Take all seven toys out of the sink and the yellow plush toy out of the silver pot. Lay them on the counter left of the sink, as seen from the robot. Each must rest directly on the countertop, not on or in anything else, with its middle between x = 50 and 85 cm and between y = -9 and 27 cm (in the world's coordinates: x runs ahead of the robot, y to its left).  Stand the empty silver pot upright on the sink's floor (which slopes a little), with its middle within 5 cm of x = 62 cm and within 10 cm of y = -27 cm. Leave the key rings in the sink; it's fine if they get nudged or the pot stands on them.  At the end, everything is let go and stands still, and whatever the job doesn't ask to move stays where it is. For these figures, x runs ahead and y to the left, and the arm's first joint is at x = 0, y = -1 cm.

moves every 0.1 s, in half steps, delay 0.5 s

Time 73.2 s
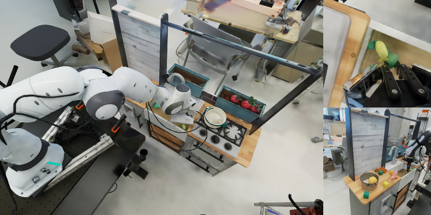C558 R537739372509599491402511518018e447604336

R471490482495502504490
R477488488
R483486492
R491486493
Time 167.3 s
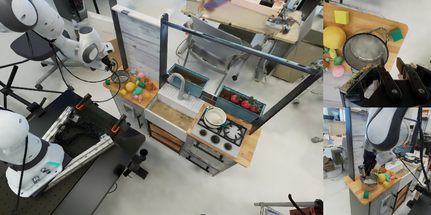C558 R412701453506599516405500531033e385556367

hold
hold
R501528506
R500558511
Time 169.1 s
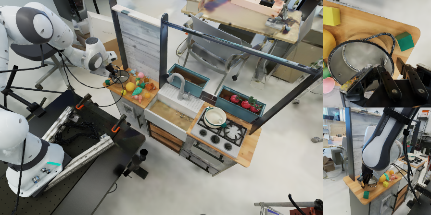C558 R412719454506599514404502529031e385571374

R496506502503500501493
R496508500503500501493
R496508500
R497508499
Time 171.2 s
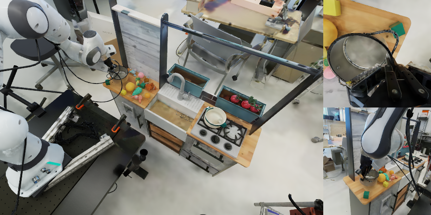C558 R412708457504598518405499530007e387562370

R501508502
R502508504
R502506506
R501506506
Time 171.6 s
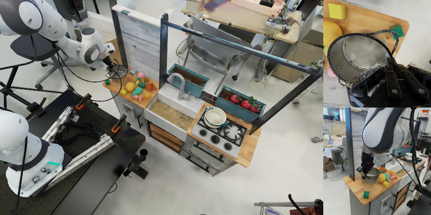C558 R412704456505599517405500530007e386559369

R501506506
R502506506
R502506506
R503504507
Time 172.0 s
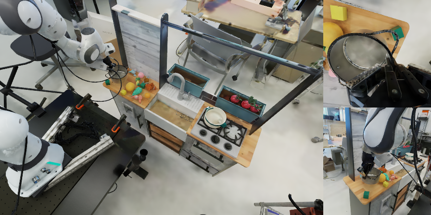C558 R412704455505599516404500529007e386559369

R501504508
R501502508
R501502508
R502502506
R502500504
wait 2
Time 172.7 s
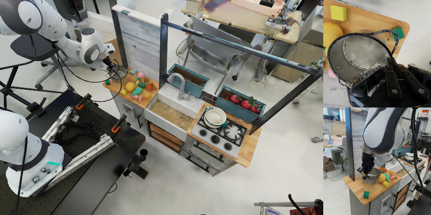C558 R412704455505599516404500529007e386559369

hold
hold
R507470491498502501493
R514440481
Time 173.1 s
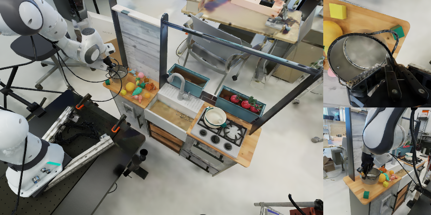C558 R412705456505599516404500529007e386560369

R536408456496506502493
R552384428493510503493
R560396407491510504493
R563418399489510505493
R559442399489508505493
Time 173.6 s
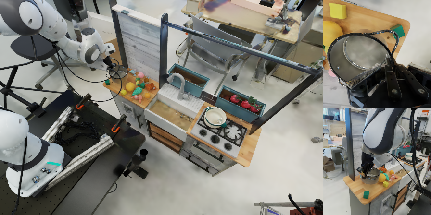C558 R413704456506598517405500530007e386559369

R536464417489504505493
R537476423491502504493
R541482428491502504493
R553482425491502504493
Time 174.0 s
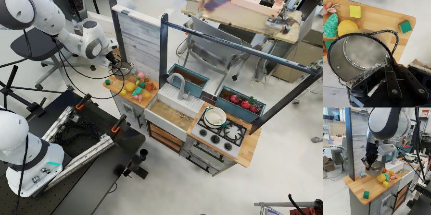C558 R424691451508598516407501536007e388550363

R542482434492500506493
R546480435492502506493
R548480434492502506493
R557482430490504507493
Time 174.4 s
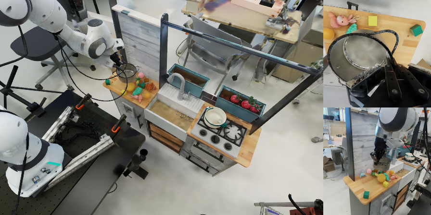C558 R433688443508599513409502541007e391546359

R540482441492502506493
R545482442492502506493
R548482445492504506493
R557484441492506506493
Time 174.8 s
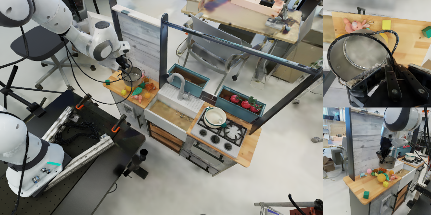C558 R443688436509599510411503545007e395545358

R545484453493502505493
R548484455493502505493
R553486456492504506493
R563486454492506506493
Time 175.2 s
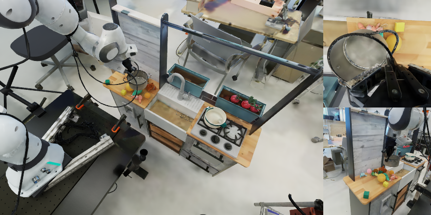C558 R453688429509599507413504549007e399544356

R551488461493502505493
R556494463493502505493
R560500461491504504493
R570504459491504504493
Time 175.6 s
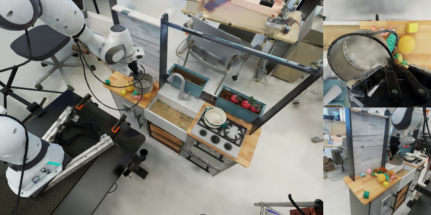C558 R463687422509600504416506554007e402544355

R557506469491502504493
R557518471493502503493
R560528472493504503493
R567538469491504504493
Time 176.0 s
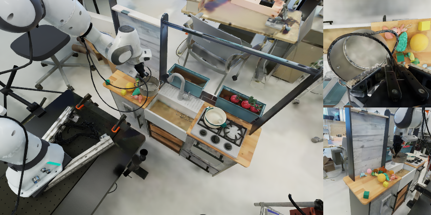C558 R474686415509600500420507559006e406545353

R553532477493502505493
R550546481493502505493e540548511
R547558487493504505493
R547572489493504505493
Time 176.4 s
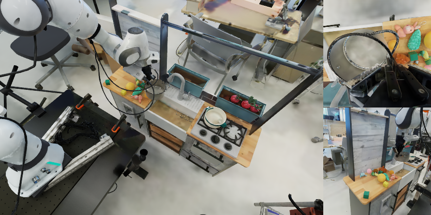C558 R484687410510599497423509563006e410548353

R533560495495504504493
R526570500495504504493
R520576507496506506493
R521586508496508506493
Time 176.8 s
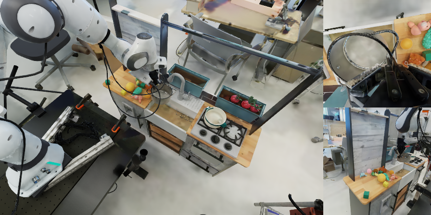C558 R492692406510599494425511565006e414553355

R515572509498508505493
R515578509498508505493
R513582510500508504493
R514590512500508504493
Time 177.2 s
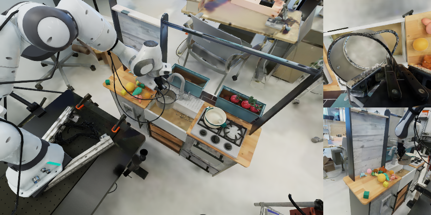C558 R499702403510599491427514566006e419562357

R509574511500508504493
R510580513502506504493
R508580514502504506493
R506580515502504506493
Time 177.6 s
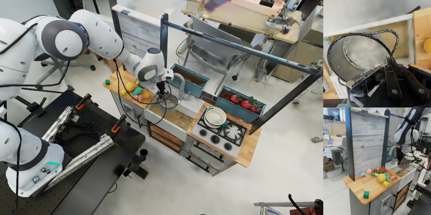C558 R502713403510599488429516568006e422572360

R505560513502504506493
R504552514504504505493
R500544515504504505493
R498540516505502507493
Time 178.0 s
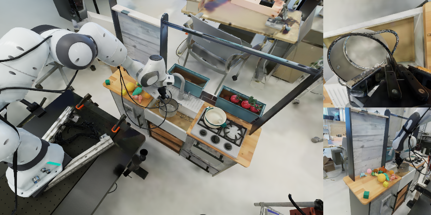C558 R504725402511599486430517569006e424583361

R497532514505502507493
R497530512503504507493
R498526510502504506493
R496524510502504506493
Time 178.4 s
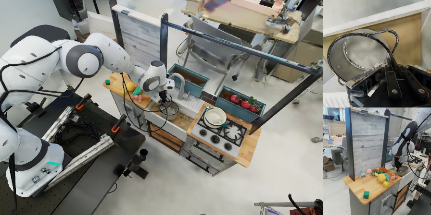C558 R505735402511598486430518570006e426593360

R493522509503502507493
R492522508503502507493
R492522508503504507493
R492518508503504507493
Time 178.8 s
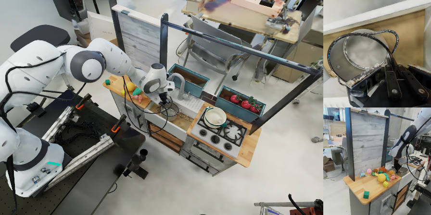C558 R506739403511598486430517570006e427597360

R492512508503504507493
R493508509503502507493
R492504508503504507527
R491502508503504507527
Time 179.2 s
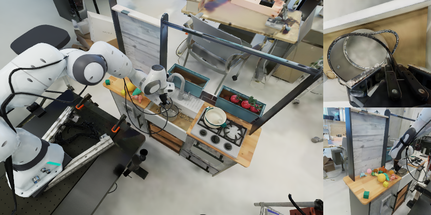C558 R506741403511598487430517570006e427600360

R490502507503504507526
R490502507502502506516
R493504503502500504507
R494504502
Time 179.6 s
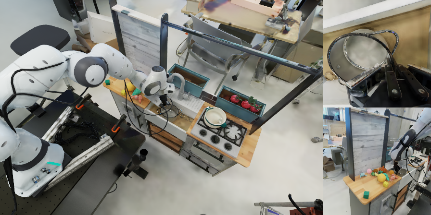C558 R506743403511599487430517570007e428602359

R497504499
hold
hold
hold
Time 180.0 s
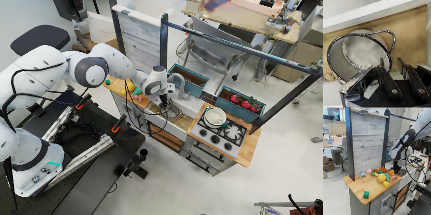C558 R505743404509599487431515571034e428602359

hold
hold
hold
hold
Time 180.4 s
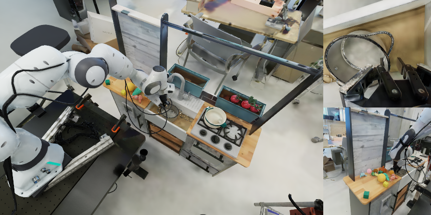C558 R505743404508599488431514571034e428602359

hold
hold
R499468503
R496436506
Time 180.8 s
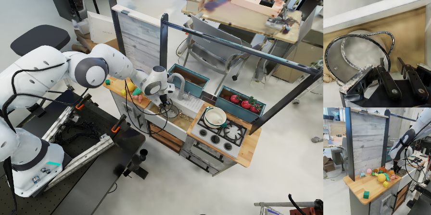C558 R505743404508599488431514571034e428602359

R493392509503498501500
R487356505503496503500
R478332500507492506518
R467322494510490509518
R451324488514486512539
R438328483516482513530
R415338475521480513533
R423384472515484511523
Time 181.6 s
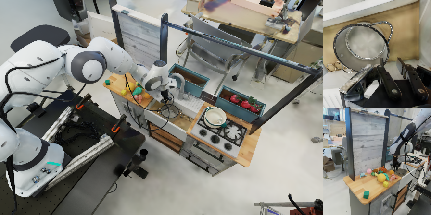C558 R508729408510599492429513569037e428591359

R409390469517484508514
R393394468518482507505
R375388466522480506500
R394410467515486504500
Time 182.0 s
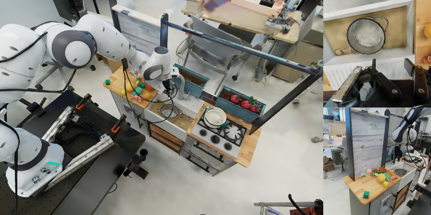C558 R508708410507600499424506565070e427573356

R385408460515486504500
R375408458514486503500e445384412
R371414457514486503500
R374418454512488502500
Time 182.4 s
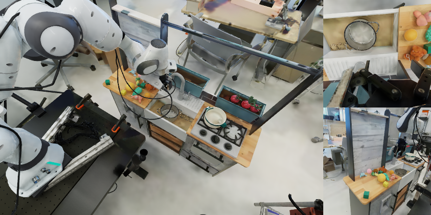C558 R499693409503600509419497558088e424555348

R405438456506492499500
R433460461503496497500
R458478468
R469490474
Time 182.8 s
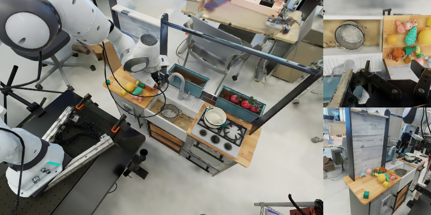C558 R484680408499598519415489551088e419541339

R476494480
R480494483
R480494484
R485492489
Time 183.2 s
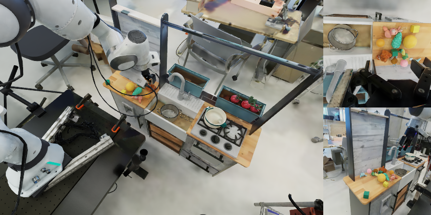C558 R476673405498598522413487548088e415533332

R491494493
R497496497
hold
R503504503
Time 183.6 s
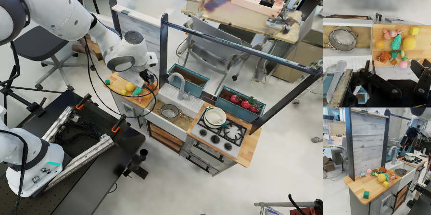C558 R474673404499598522413488548088e413531331

R503504503
R503504503
R503504503
R503504503
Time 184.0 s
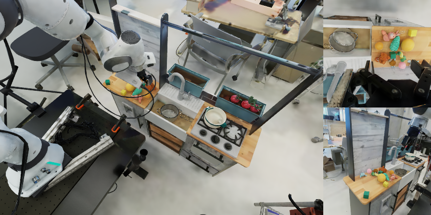C558 R472672402499598522413488548088e412530330

R503504503
R503504503
R502504504
R502504504
R502504504
R502504504
R504504505
R504502505
R502500504
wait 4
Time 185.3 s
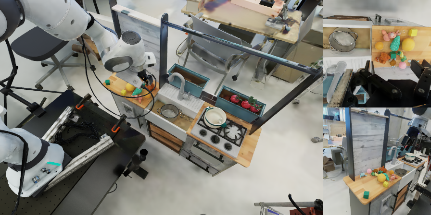C558 R473672402499598522413488548088e412530330

done
